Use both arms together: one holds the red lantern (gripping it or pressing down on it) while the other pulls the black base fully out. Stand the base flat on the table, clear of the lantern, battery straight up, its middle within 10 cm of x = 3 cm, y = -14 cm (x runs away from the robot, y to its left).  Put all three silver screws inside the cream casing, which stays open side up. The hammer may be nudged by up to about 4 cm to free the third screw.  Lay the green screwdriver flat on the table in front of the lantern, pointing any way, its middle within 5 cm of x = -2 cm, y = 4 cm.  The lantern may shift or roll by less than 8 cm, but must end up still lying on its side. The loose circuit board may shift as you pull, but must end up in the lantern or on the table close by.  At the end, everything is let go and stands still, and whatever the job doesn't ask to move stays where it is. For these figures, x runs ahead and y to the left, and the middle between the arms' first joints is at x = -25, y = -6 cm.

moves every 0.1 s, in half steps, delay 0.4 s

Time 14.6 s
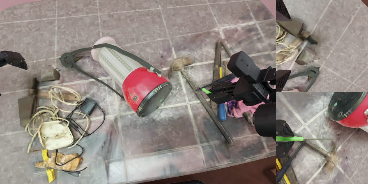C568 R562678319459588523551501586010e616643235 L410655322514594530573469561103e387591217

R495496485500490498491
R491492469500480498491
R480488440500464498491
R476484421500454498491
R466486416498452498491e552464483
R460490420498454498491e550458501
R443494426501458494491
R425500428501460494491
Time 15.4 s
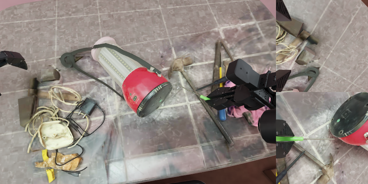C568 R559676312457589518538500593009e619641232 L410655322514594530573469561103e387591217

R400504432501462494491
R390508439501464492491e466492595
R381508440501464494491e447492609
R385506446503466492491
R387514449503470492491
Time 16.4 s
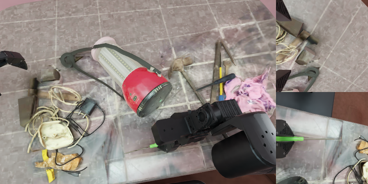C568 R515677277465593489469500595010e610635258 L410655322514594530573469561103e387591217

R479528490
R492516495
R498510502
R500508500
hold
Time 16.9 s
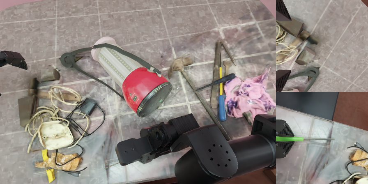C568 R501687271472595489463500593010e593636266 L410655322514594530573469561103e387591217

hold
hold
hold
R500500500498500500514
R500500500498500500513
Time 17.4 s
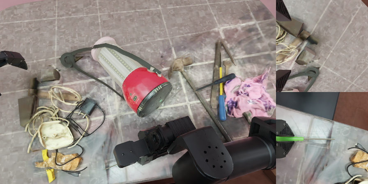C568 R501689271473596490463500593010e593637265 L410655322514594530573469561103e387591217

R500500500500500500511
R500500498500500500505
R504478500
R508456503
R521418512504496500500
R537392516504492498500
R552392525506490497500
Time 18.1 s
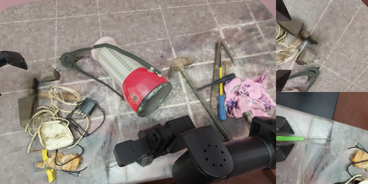C568 R501688270473596489463501593021e593636266 L410655322514594530573469561103e387591217

R564410526506490497500
R583438532506490497500
R595464538506490497500
R589488553504490496500
R575496570504488496500
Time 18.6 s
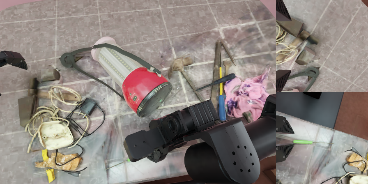C568 R511668272476596487458502591022e598625274 L410655322514594530573469561103e387591217

R556500602505488494500e558456486
R542500625505488494500e531442511
R532492646507488495500
R526494647505488494500
R519508637505490494500
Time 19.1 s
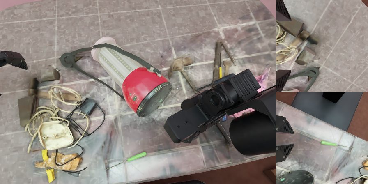C568 R531662285481597488446500584022e618617270 L410655322514594530573469561103e387591217

R516520626505490494500e468466539
R513546594502490496500e471474531
R513560572502494496500
R506564541
R503558526500498498500
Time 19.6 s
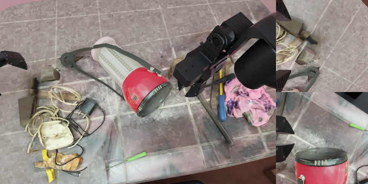C568 R538664319487599490436500577022e618608275 L410655322514594530573469561103e387591217

R501534510
R500512500e495492506
Re499490506
hold
hold
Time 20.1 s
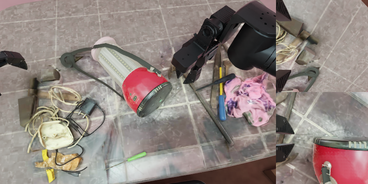C568 R540677333489599491433499574022e612607279 L410655322514594530573469561103e387591217

hold
R491520489
R480538480
R480554476
R487558485
R497542494
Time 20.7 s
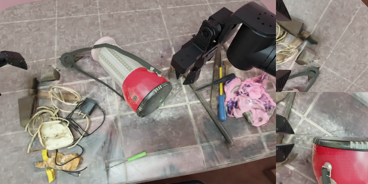C568 R539678333489599491433499574022e612607280 L410655322514594530573469561103e387591217

R497526494
R496514498
R498512498
R498510498500498498478
R498512498500498498478
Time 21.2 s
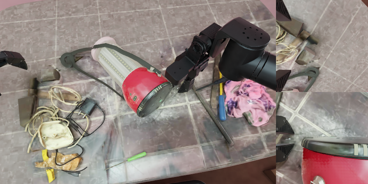C568 R537688330489599491433500574022e610611279 L410655322514594530573469561103e387591217

R500512496500500500485
R501512494e500494504
R503512492e500492504
R505512492
R505492494
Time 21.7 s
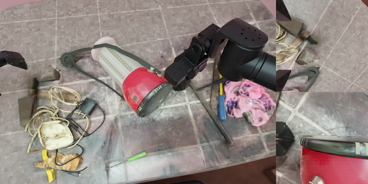C568 R536689330489599491432499574002e610611279 L410655322514594530573469561103e387591217

R506472497
R506452503
R503444508
R499464506
R498486504
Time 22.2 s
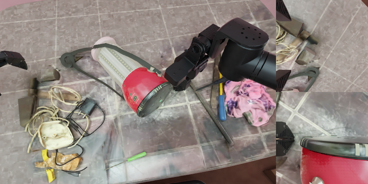C568 R537688330489599491432500574002e610609279 L410655322514594530573469561103e387591217

hold
hold
R498478484498502504498
R495456467495504506498
R492428443493506511498
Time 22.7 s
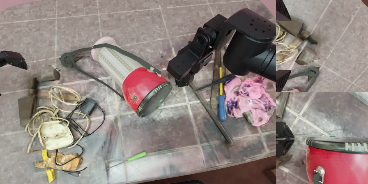C568 R537681331489599491432500574002e613606279 L410655322514594530573469561103e387591217

R487408424490508517498
R489414410490510519498
R488432398490510519498
R486460380488510519498
R485478370488510519498
R472492381488510519498
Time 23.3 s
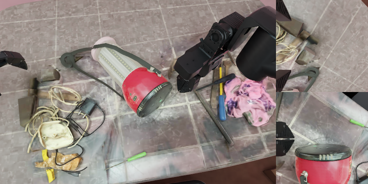C568 R536665317479597485437499578002e621603275 L410655322514594530573469561103e387591217

R460498396488510517498
R433500425488508515498
R408500451490506515498
R380498478492506515498
R368498495491506513498
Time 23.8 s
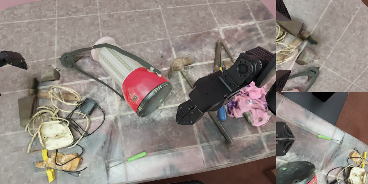C568 R530657289461589479447497585002e631604266 L410655322514594530573469561103e387591217

R359498502491506513498
R359496506493506513498
R359498506493504511498
R359498506493506511498
R357502508493506511498e375538504
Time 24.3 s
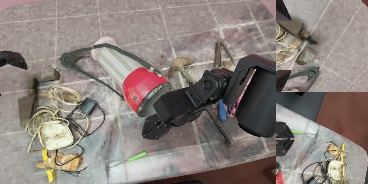C568 R503657281448582475454498589002e615615272 L410655322514594530573469561103e387591217

R357508506491506511498e376532494
R367528501491504509498
R381544502495504508498
R401572502
R412590499
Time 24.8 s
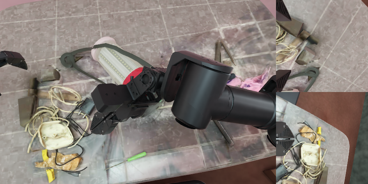C568 R467657285439575474460498591002e585625278 L410655322514594530573469561103e387591217

R436590496
R453578491e462488500
R469562491e480470520
R482552496
R492528499
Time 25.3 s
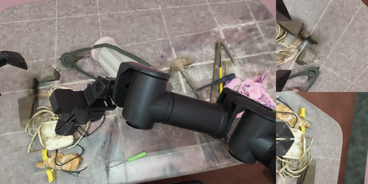C568 R442670286434571474462499592002e564629274 L410655322514594530573469561103e387591217

R500512502
hold
R496500498
R496498498
hold
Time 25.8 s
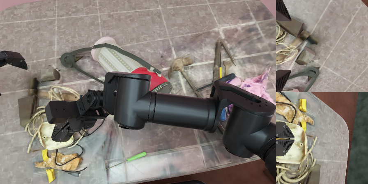C568 R435685285435571473462500593002e559624277 L410655322514594530573469561103e387591217

hold
hold
hold
hold
hold
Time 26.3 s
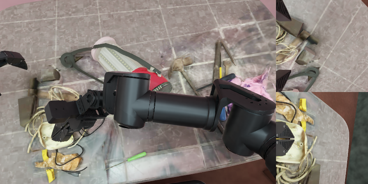C568 R434685285435571473462500593002e559623277 L410655322514594530573469561103e387591217

hold
R500500500498500500514
R500500500498500500513
R502502504500500500511
R500502502
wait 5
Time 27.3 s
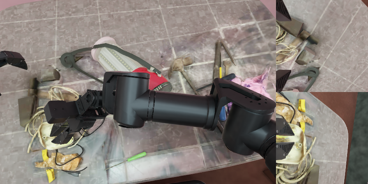C568 R434684284435571472461500592015e559622278 L410655322514594530573469561103e387591217

hold
R510478503
R519454508
R535416514502502500500
R547394513502504498500
R563404510503508494500
R579428510501512490500
R612460509500518484505
R635476513500522482505
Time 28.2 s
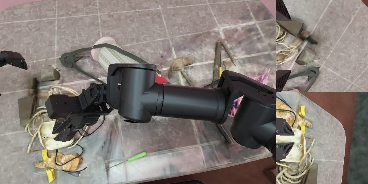C568 R438677285436571472462501592015e563619281 L410655322514594530573469561103e387591217

R640488510500522480506
R636494509500522480500
R632496507500522482505
R634498509500524482500
R630498511500524482505
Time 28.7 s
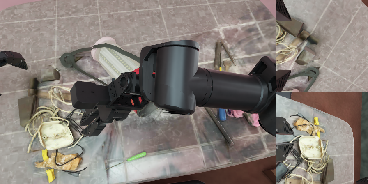C568 R466662287443580482477506597019e581615285 L410655322514594530573469561103e387591217

R634496527500524478500
R628496549500524478500e578424506
R616500562502524478500
R602500585502524478500
R591500595500524478500e527426509
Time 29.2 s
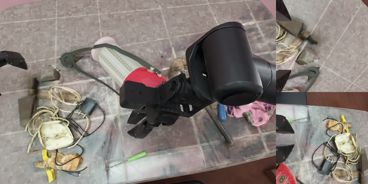C568 R496662287454588490495509599025e597614283 L410655322514594530573469561103e387591217

R587498611502526476500e513422513
R583498617500524476500
R582500621500524476500
R583502619502524478500
R578518606502522480500
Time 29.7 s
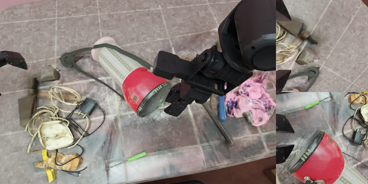C568 R526662306472596498520508598027e610596284 L410655322514594530573469561103e387591217

R569534595500518482500e468462515
R551564569499512486500e469484513
R546582559501510488500
R533580531499506494500
R522568520498504496500
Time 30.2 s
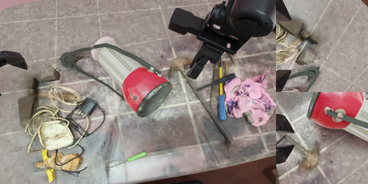C568 R545664334490599501540503592027e606584288 L410655322514594530573469561103e387591217

R511538509
R504516498
hold
hold
hold
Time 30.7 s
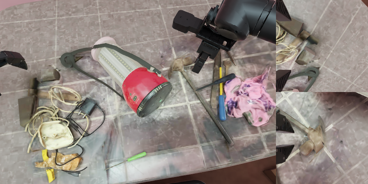C568 R553681346496600502546500589027e601585290 L410655322514594530573469561103e387591217

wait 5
R496516502
R492534501
R484536500
R482528502
R479514506
R479506506
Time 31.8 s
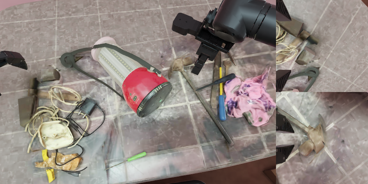C568 R553684346497600502546500589027e600587290 L410655322514594530573469561103e387591217

R479502508
R479502506e475490508
R481502504e477488506
R483498506
R481498506
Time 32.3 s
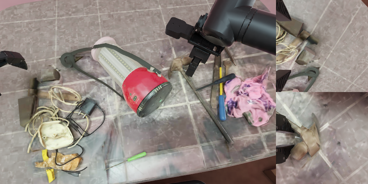C568 R549688347497600502546500589027e595590291 L410655322514594530573469561103e387591217

R479498506
R485498505
R492498501
R496500502
R496500502
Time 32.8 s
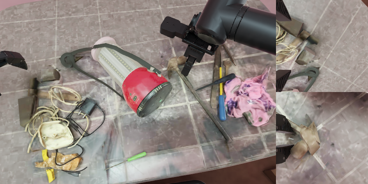C568 R545689348497600502546500589027e591589292 L410655322514594530573469561103e387591217

R496498502
R496498502
R496500502
R496500502
R496500502
R496498502
R496498502
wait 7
R506504499500500500488
R510506497500500500488
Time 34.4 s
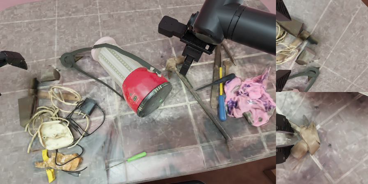C568 R544688348497600502546500589027e590588292 L410655322514594530573469561103e387591217

R510508497500500500491
R508510497
R506512497
R508512499
R508512499498502498485
R508514499498502498485
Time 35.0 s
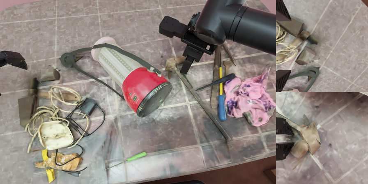C568 R544689348496600502546500589016e591589292 L410655322514594530573469561103e387591217

R507514493498500498491
R507516493
R507516493
R509514493
R509492491e504484500
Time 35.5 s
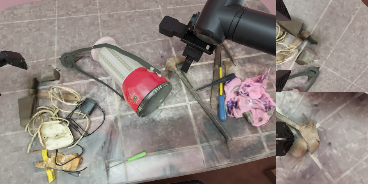C568 R544689349496600502546500589003e590589292 L410655322514594530573469561103e387591217

R509472491e508472501
R510452497
R510444501
R506466501
R502488502
R504500498
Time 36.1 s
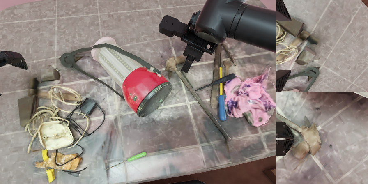C568 R545686348496600501546500589003e590586292 L410655322514594530573469561103e387591217

R504502496
R504502498
R504502496
R504502496
R504502498
R504502496
R504502498
R504502498
R504502496
R504502498
R489480489500498502498
R476460482501496506498
R451424471503492512498
R437402464503490514498
R424392460504488517498
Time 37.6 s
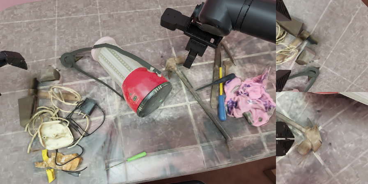C568 R545680348496600502545500589003e592582292 L410655322514594530573469561103e387591217

R422396458504488517498
R414418453504488519498e502464496
R406436451504486520498e498470498
R401464442504484520498
R392482435506484521498
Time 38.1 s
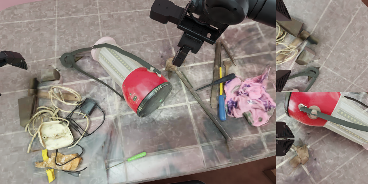C568 R530660339485599503538503593003e595575291 L410655322514594530573469561103e387591217

R383496428504482522498
R381500426502482522498
R383504424502482522498
R381504424504482522498
R383508426504484522498
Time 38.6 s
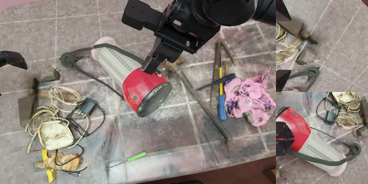C568 R503648325466594505525504597003e593573291 L410655322514594530573469561103e387591217

R385510426502484522498
R394528431502484520498e450568499
R402544436502484518498e448578495
R410572435500486516498
R417590442501488514498
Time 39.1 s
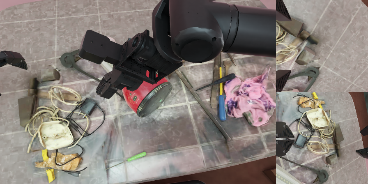C568 R475647309448585502511504599003e586580293 L410655322514594530573469561103e387591217

R429612445499490510498
R433618449499490510498
R450602461499492506498e463576468
R467586473498496502498e469564469
R474564483
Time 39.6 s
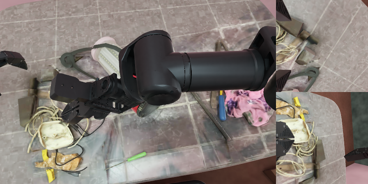C568 R449659295434575498497500600003e573597291 L410655322514594530573469561103e387591217

R481558492
R492536497
R502516498
R502504500
R502504500
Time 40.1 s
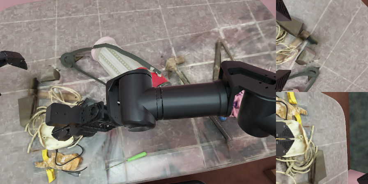C568 R436680287429570494492500600003e564613285 L410655322514594530573469561103e387591217

R502504500
R502504500
R502504500
R502504500
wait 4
R502500500500500500514
R502500500500500500513
R502500500500500500511
hold
hold
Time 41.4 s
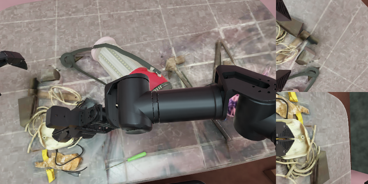C568 R434685287430571494492500600003e562614283 L410655322514594530573469561103e387591217

hold
hold
hold
hold
R510478501
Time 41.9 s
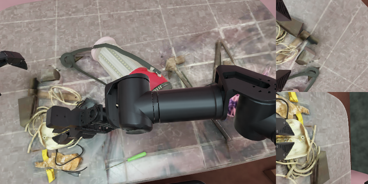C568 R435685287430571494492500600015e562614283 L410655322514594530573469561103e387591217

R520456502
R542418518502494498500
R564398528500486496500
R572386543503482494500e561428532
R576390544503480492500e558426526
R578392544503480492500 L525500507
R582400548505480492500 L549500515
R589418553505480492505 L594502527
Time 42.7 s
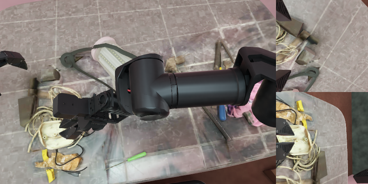C568 R444673288432573489486502599015e570607288 L410655322514594530573469561103e387591217

R597436554505480492505 L619504536
R609464555503480490500e565464492 L639502538
R615478556503480490500e563480488 L635500538
R617490556501480490500 L635500540
R619496558501478490500 L635500540e552550580
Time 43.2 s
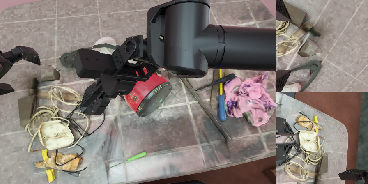C568 R468648298443578475465504593017e586587293 L422656326514594530572470562103e389594223

R634502566501478488500 L635500540e562546581
R650502571501476486500 L635502538
R623508560501482490500e533516487 L615512538
R588514547503490494500e521522490 L601520536
R539530514 L556540528
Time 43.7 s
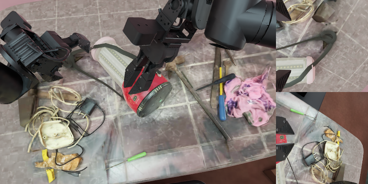C568 R499644311458583464445508583019e601581290 L456656337514594530573470562103e400604241

R510538499 L524552520
R499528492 L499538510e503496506
R498510496 L500516500e498490504
L494498503
hold
